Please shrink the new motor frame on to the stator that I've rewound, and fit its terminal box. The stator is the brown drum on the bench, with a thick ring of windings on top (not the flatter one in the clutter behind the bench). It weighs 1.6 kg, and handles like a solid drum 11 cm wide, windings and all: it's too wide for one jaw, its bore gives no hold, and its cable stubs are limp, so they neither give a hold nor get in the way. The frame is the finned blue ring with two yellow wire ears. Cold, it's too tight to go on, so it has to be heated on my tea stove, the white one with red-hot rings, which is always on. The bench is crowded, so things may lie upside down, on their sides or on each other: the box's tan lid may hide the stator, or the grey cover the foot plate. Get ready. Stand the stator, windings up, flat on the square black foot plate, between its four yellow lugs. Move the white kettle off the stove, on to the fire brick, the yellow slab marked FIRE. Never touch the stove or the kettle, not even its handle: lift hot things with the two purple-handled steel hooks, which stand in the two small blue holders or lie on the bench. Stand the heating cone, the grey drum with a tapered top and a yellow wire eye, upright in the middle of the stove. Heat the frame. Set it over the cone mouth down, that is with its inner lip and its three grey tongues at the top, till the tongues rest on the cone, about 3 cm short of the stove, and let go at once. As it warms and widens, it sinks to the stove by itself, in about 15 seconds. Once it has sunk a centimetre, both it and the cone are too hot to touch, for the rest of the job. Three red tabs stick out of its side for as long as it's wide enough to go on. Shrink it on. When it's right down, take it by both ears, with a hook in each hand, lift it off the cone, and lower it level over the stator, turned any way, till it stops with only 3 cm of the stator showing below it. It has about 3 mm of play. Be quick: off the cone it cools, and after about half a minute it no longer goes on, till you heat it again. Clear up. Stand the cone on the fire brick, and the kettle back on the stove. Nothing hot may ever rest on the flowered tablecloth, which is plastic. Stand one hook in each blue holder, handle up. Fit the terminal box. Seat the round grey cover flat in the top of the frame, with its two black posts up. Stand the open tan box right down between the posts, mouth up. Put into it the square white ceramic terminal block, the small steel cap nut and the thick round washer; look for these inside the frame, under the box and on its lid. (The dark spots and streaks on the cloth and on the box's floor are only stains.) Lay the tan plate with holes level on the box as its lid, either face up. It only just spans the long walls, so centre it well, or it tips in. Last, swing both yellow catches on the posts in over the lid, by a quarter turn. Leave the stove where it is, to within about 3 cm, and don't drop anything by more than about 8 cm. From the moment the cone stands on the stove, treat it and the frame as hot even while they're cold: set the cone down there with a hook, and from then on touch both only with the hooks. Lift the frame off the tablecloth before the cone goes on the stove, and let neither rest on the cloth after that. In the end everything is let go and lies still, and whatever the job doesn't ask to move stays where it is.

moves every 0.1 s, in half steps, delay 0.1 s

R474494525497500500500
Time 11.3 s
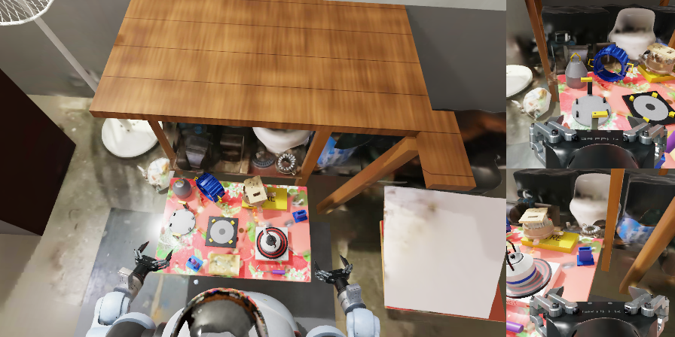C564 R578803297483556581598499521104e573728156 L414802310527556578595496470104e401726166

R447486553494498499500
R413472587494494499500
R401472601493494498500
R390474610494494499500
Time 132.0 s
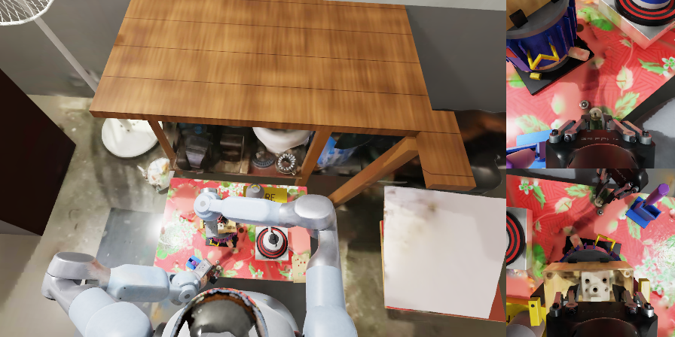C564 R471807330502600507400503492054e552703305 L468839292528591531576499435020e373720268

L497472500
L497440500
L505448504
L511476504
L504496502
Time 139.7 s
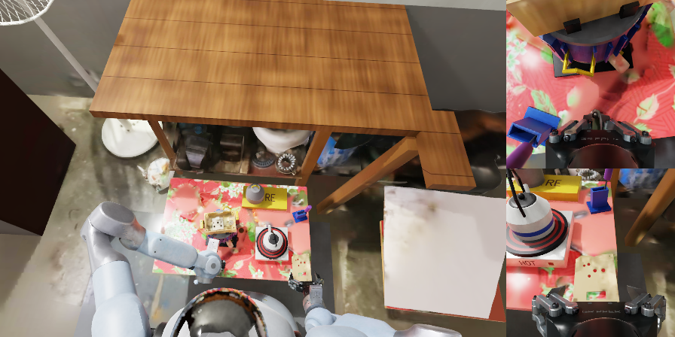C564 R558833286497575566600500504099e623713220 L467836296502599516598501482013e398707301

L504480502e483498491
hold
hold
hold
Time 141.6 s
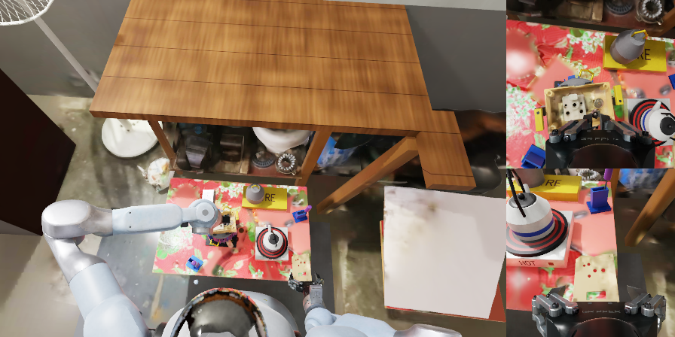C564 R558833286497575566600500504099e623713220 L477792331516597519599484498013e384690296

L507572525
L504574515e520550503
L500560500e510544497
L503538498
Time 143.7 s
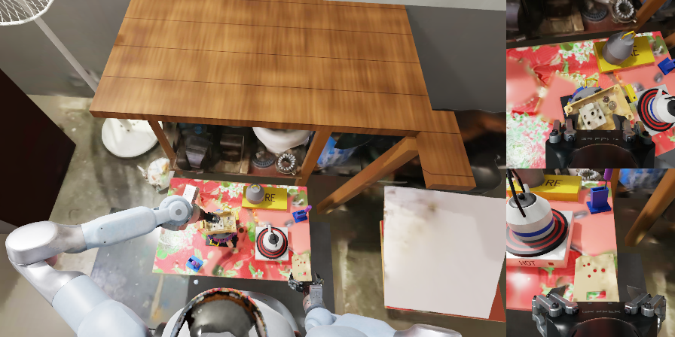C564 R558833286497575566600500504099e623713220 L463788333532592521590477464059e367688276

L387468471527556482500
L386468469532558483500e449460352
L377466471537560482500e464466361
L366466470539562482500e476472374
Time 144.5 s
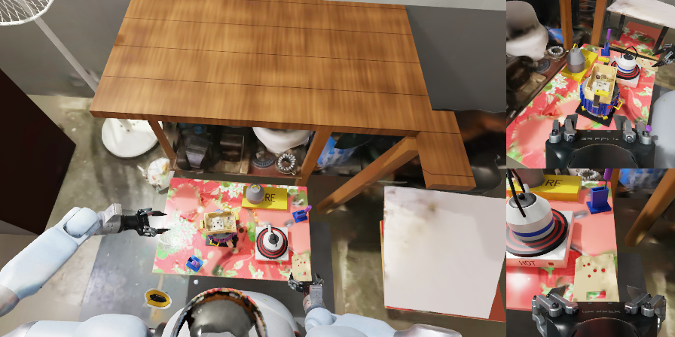C564 R558833286497575566600500504099e623713220 L426774325570569521533496406060e352677233

L480502500
hold
hold
R500508507
R502518516
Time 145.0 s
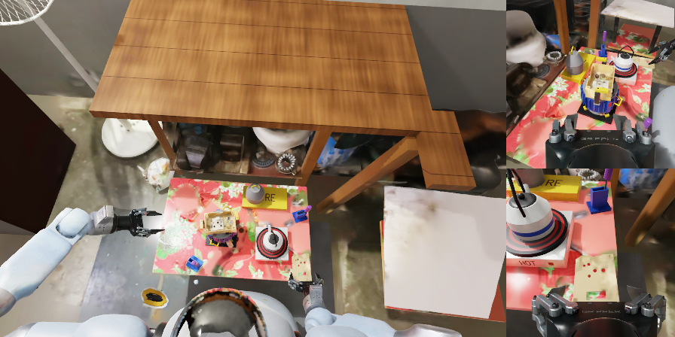C564 R558834286497575566600501504099e623713220 L422774325571567521530499405060e351677232

R506524524
R508524527
R506520521
R507514515
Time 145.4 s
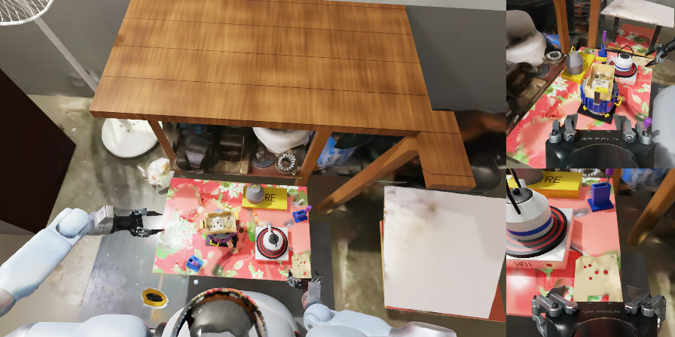C564 R558838290497575566600501504099e622716221 L422774325571567521530498405060e351677231

R506506508
R505502506
R505500504500500500460
R504500502500500500460
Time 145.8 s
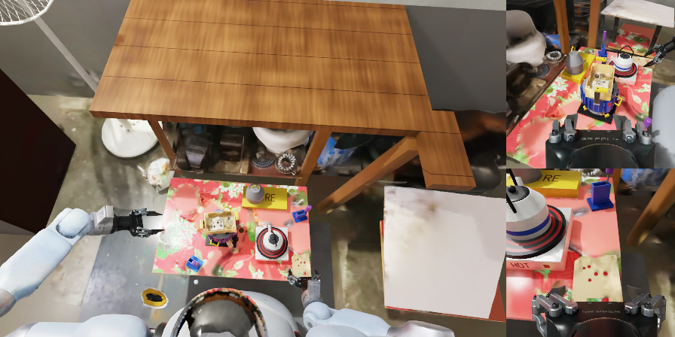C564 R558839291497575566600501504095e621717221 L422774325571567521530499405060e351677231

R505500504500500500460
R506496501499500498460
R507496502500502497460
R505496504502502499460
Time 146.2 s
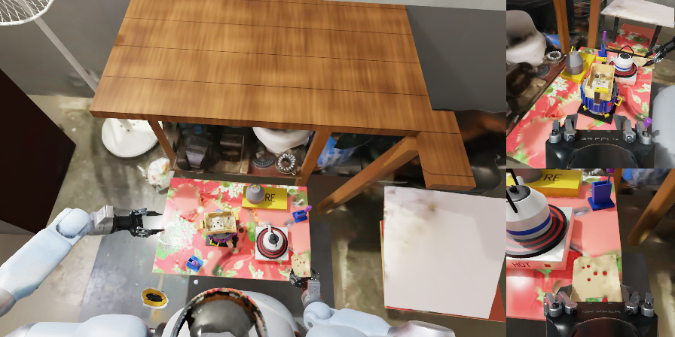C564 R558839291497576565600501504079e622717221 L422774325571567521530499405060e351677231

R504474502
R503452500
R502414503
R499386506
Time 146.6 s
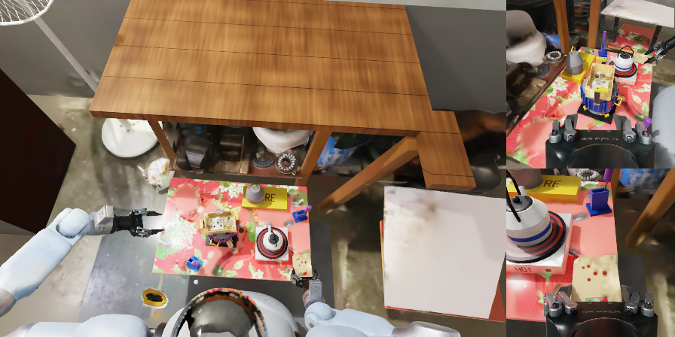C564 R559832290498576565600500504079e624712221 L422774325571567521530499405060e351677231

R492368509501496502490
R482368509500490503490
R460378521498472501490e519406483
R439386529500454500490e513412485
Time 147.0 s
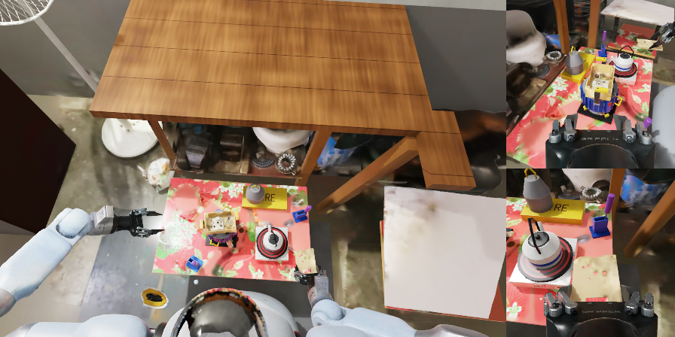C564 R557809291493577564599500510079e629695219 L422774325571567521530499405060e351677231

R428410535499444498490
R426432539498440497490
R427442546499438498490
R433444547499438498490
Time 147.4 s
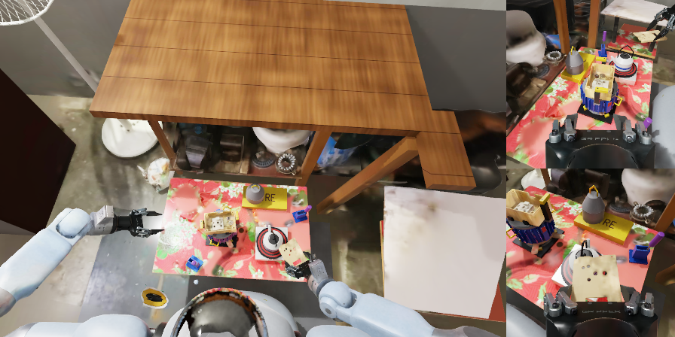C564 R541793295468579553587501550079e630684218 L422774325571567521530499405060e351677231

R437448549500440497490
R433448551500440497490
R428450551499440498490
R426448557499440498490
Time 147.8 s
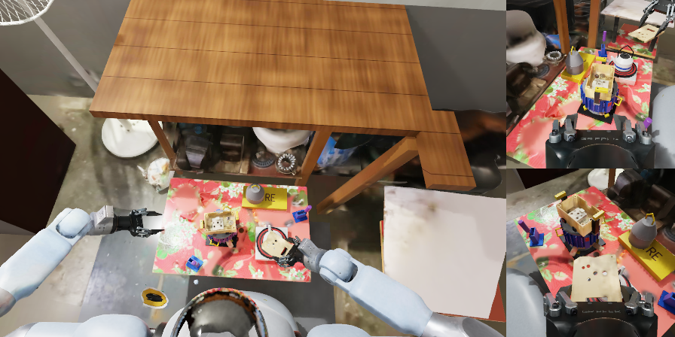C564 R526783301449580530555503584079e629691225 L422774325571567521530499405060e351677231

R414452562500444500490
R404456569502450503490
R398472564502460503490
R394480566504472505490
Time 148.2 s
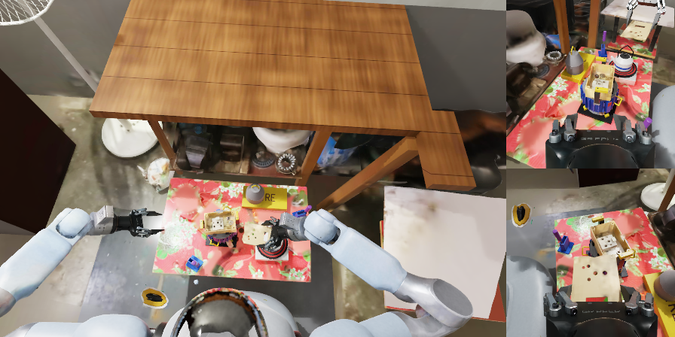C564 R508774310440580508517504598078e622705248 L422774325571567521530499405060e351677231

R392488560504478505490
R394490562504480505490e425508613
R392500560502482506490e418500606
R396510562502482506490
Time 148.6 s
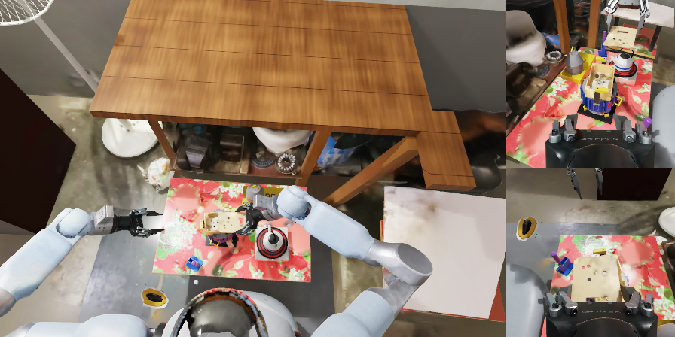C564 R485771321436577499500502600078e607710271 L422774325571567521530499405060e351677231

R429558545501488502490
R460598533502494499490
R491610512
R501594504
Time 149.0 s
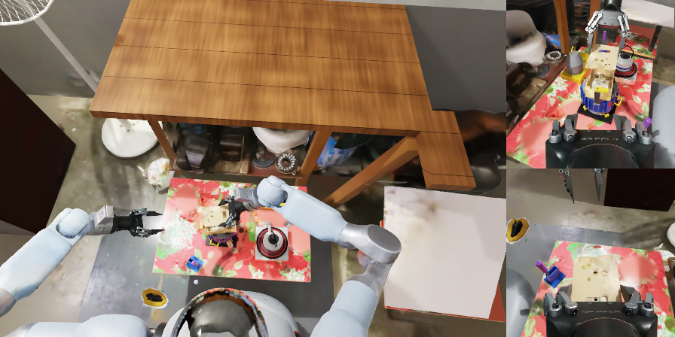C564 R471783329435575494491500600078e594714283 L422774325571567521530499405060e351677231

R508562504
R503542500
R501518502
R503508500
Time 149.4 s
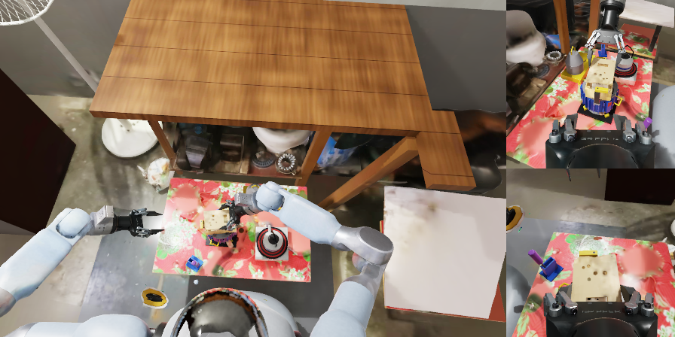C564 R471794329435576494491500600078e591718283 L422774325571567521530499405060e351677231

R502502503
R502502503
R501502502
R501502502
hold
R506510501498502501490
R507518500497500500490
R509522498
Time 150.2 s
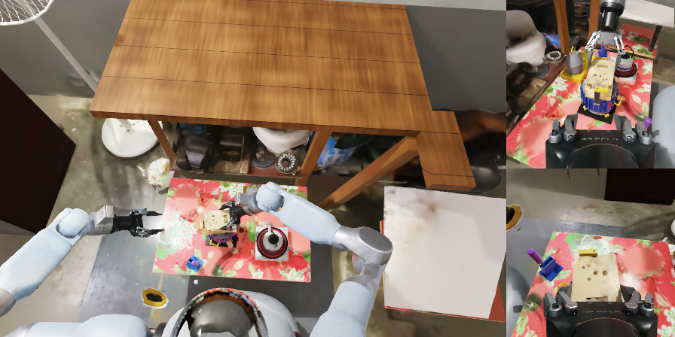C564 R471795329435575494491501600078e591719282 L422774325571567521530499405060e351677231

R504516499
R500512497
R499510498
R500506500
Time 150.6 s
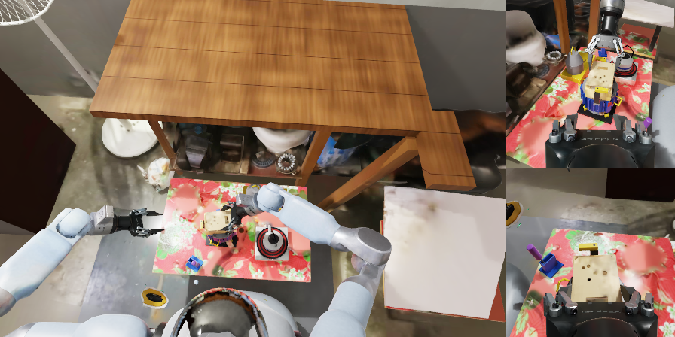C564 R472798329435576493491502600078e591719282 L422774325571567521530499405060e351677231

hold
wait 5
R502504499
R502504499500500500518
R502504499500500500518
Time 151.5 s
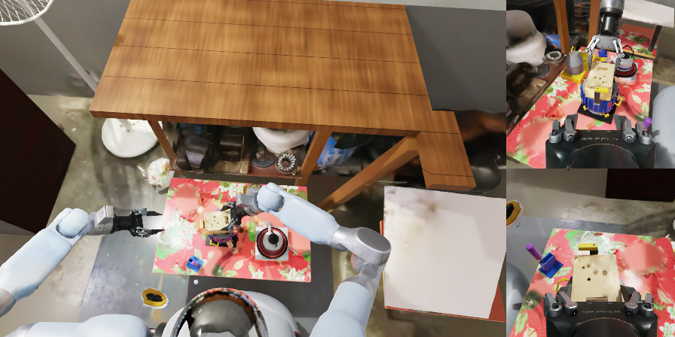C564 R472798329435576493491502600079e590720282 L422774325571567521530499405060e351677231

R502502499500502500516
R498496501500502500505
R497494500
R498494501
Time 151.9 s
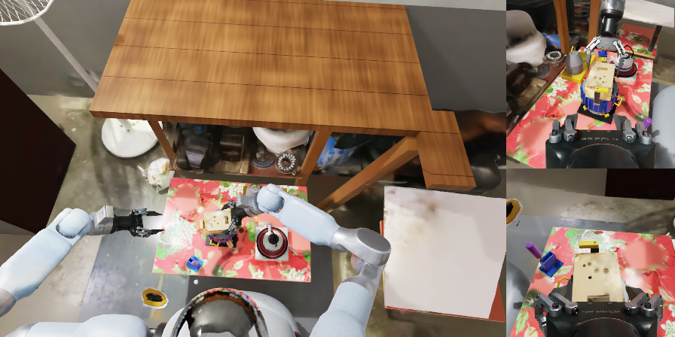C564 R472799329435576493492502600095e591720282 L422774325571567521530499405060e351677231

R498496501
R512480503
R526466505
R543444513514492495500
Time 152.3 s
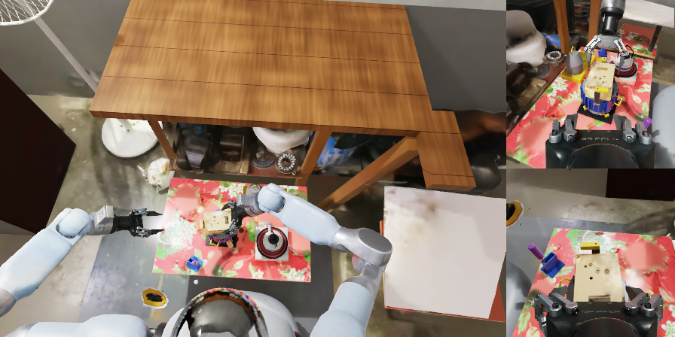C564 R474797329435576493492502600095e592718282 L422774325571567521530499405060e351677231

R548434513527482489500
R543442517544470481460
R539462515553464474460
R533480510552458470460
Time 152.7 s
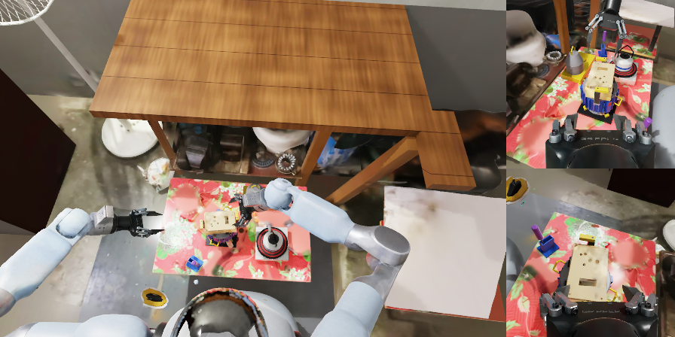C564 R484787333444583503477481595076e599708282 L422774325571567521530499405060e351677231

R536490510548458468460
R537504512546458465460
R540514512545456463460
R524528504529468472473
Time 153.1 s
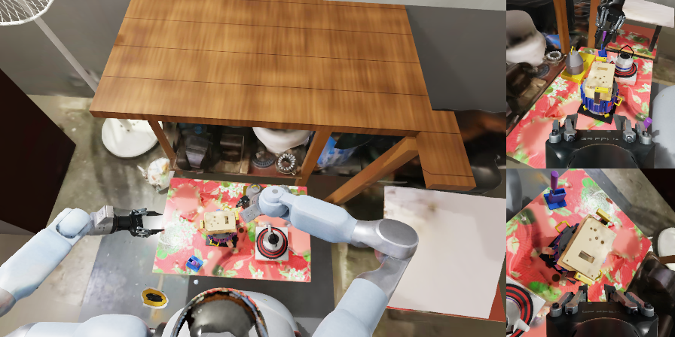C564 R493786338462590521443460572020e600698285 L422774325571567521530499405060e351677231

R512536499513482485488
R504526499505494494500
R504510502e499510498
hold
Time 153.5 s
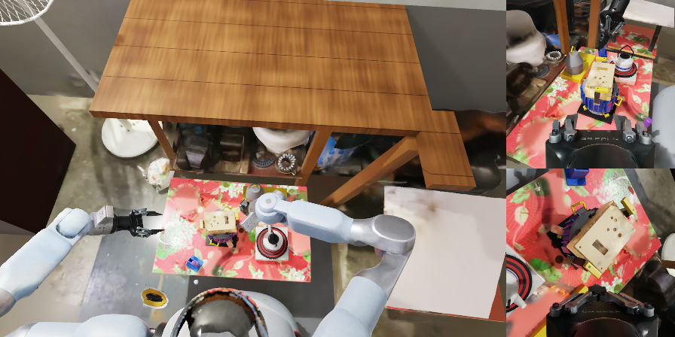C564 R496791338468591526432459560000e599696287 L422774325571567521530499405060e351677231

hold
hold
hold
R498516501
R497530502
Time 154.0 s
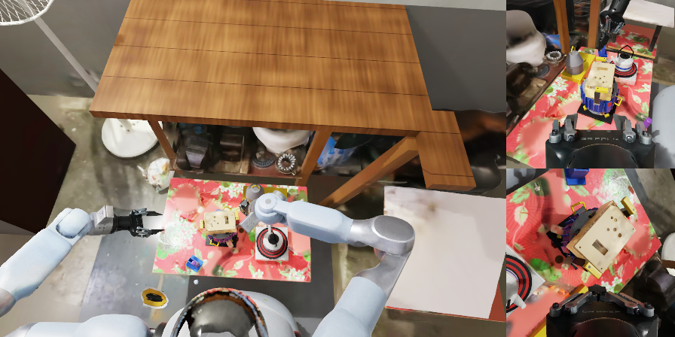C564 R495791338468591526432459560000e598697287 L422774325571567521530499405060e351677231

R497532500
R499524498
R483512501
R470506503
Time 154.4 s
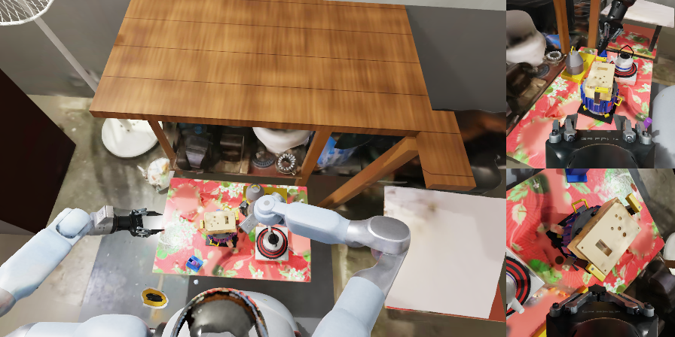C564 R494796339468591526432459561000e597699287 L422774325571567521530499405060e351677231

R467502500
R475502497
R478500491
R479500489
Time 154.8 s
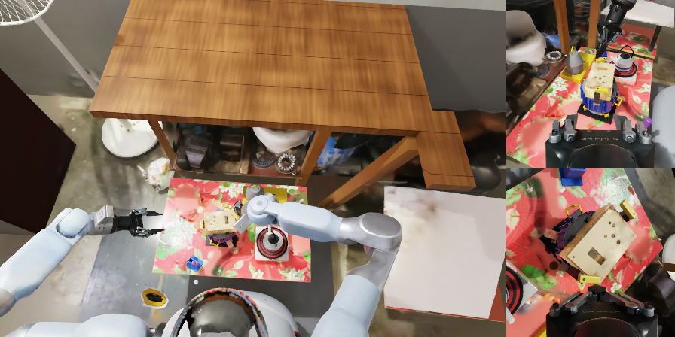C564 R489796339469591526432459560000e593701290 L422774325571567521530499405060e351677231

R480500480
R478500471e495520496
R487500477e498518494
R492500486
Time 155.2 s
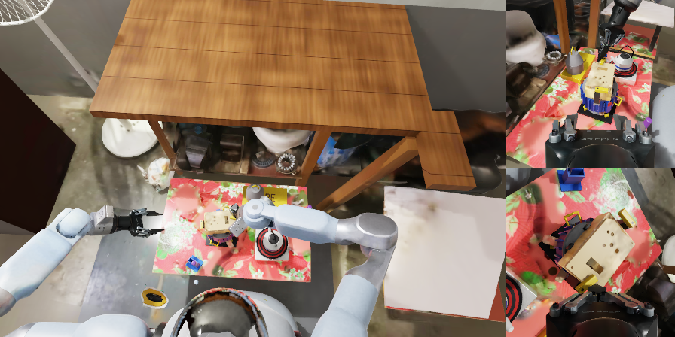C564 R486796336469591526432459561000e591703290 L422774325571567521530499405060e351677231

R496494505
R497488512
R497470512
R498454507
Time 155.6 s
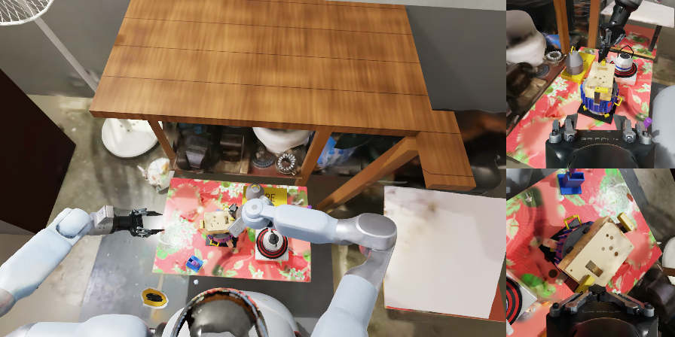C564 R485795336469591526432460561000e591703291 L422774325571567521530499405060e351677231

R453462485505490506500
R413476469507480510500
R387490451507474512500e455540514
R388496453507476512500e453546511
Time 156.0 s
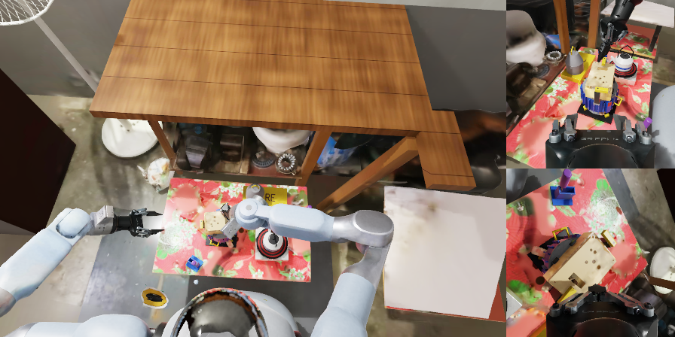C564 R474789333462589526429454553000e587703293 L422774325571567521530499405060e351677231

R389498451505478514500
R387494455508478514500
R427510471506486508500
R463528481502492503500
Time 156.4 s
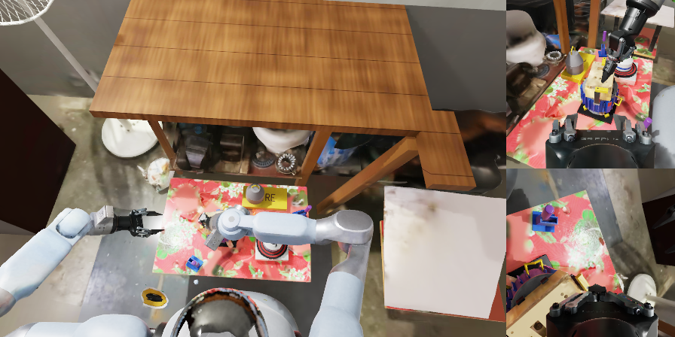C564 R452788324451583524426445539000e578710295 L422774325571567521530499405060e351677231

R492540496e493532488
R499542498e496534485
R503532498
R502520503
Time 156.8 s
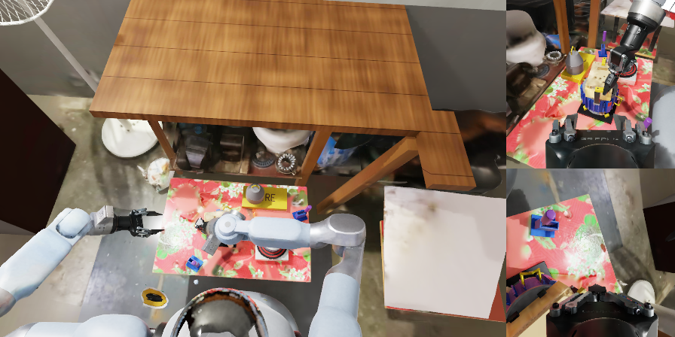C564 R450795323450583524426444537000e575715294 L422774325571567521530499405060e351677231

R519512498
R534508494
R538502496
R532502498
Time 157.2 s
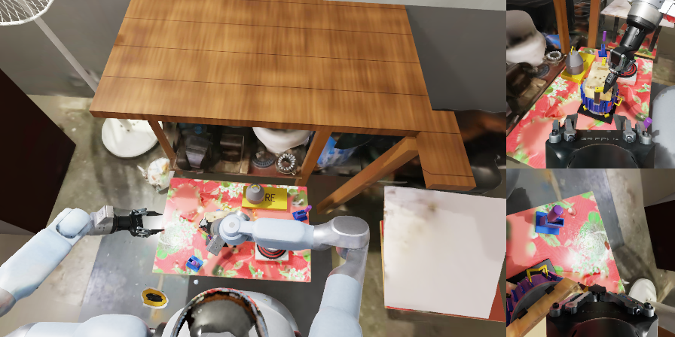C564 R454796323449583524426444537000e578715292 L422774325571567521530499405060e351677231

R529502508
R527500515
R520498523
R518498529
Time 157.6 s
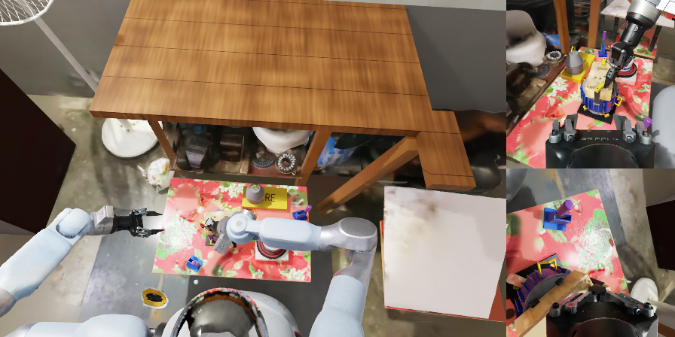C564 R459797324449583523425444537000e583714291 L422774325571567521530499405060e351677231

R511498524
R507498515
R502492499
R502486493
